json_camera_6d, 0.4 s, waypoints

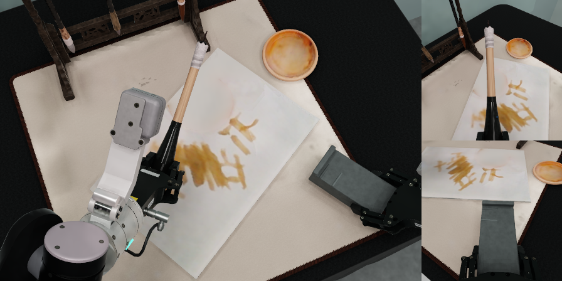R 247 82 791, -66 -23 71, 58 -76 29, 58. L -68 33 706, 26 -36 90, 93 33 -14, 29. Camera 812, 0 -37 -93
{"right": {"position": [0.247, 0.082, 0.791], "rotation": [-0.473, -0.611, -0.635, 0.583, -0.757, 0.294], "gripper": 0.058}, "left": {"position": [-0.068, 0.033, 0.706], "rotation": [0.246, -0.873, -0.421, 0.935, 0.328, -0.135], "gripper": 0.029}}

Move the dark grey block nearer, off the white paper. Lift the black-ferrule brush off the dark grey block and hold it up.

{"right": {"position": [0.249, 0.087, 0.799], "rotation": [-0.460, -0.613, -0.643, 0.590, -0.752, 0.295], "gripper": 0.016}, "left": {"position": [-0.068, 0.033, 0.706], "rotation": [0.246, -0.873, -0.422, 0.935, 0.329, -0.135], "gripper": 0.000}}
